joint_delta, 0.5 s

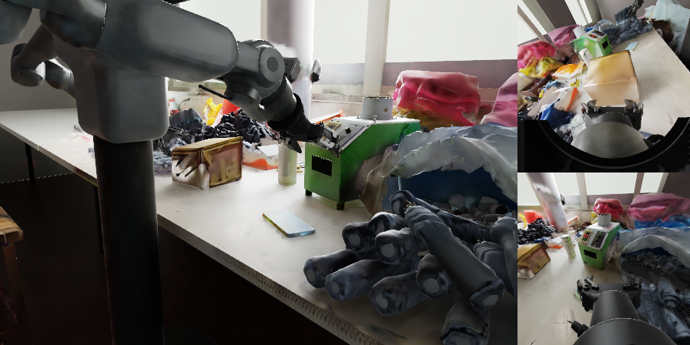R joints 45 -61 -107 138 40 -20 -18, 301 -322 193, 78 24 -58, 30 -96 0, 89. L joints 92 -31 -46 -89 -14 -26 59, 347 366 89, 39 -71 -59, -92 -23 -33, 89. Camera -348 -911 361, 61 75 -24, 78 -63 0

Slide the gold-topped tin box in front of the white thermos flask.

L442505560517524483506500
